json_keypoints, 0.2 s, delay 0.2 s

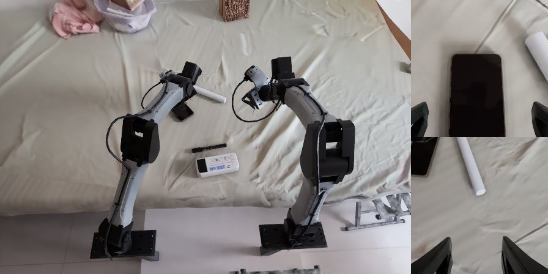R 478 -177 150, 50 48 -72, 68 -73 -1, 47. L 560 113 62, 51 31 -80, 57 -82 5, 98. Camera -116 -9 889, 50 0 -87, -4 -100 -3
{"right": {"points": [418.2, -234.7, 236.9, 455.1, -152.6, 150.7, 501.0, -201.7, 149.8]}, "left": {"points": [498.1, 75.7, 158.3, 593.4, 64.8, 65.3, 525.9, 161.0, 59.2]}}

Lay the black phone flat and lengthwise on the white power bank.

{"right": {"points": [419.9, -234.2, 234.8, 455.9, -152.2, 148.1, 502.4, -201.5, 147.3]}, "left": {"points": [498.2, 74.6, 156.8, 593.7, 63.3, 63.8, 526.2, 159.8, 57.6]}}
